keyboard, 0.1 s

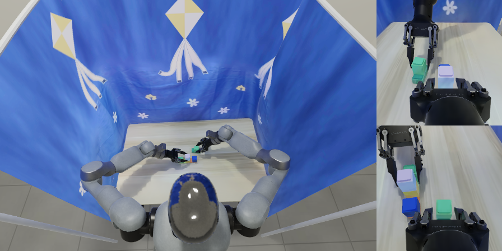R 68 1341 641, -58 81 4, 8 0 100, 47. L 2 1319 567, 84 54 6, 7 0 -100, 47. Camera 1384, 1 85 53, 100 -1 0

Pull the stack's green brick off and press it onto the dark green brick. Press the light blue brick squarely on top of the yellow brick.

R> d1 z6 L> a1 z6
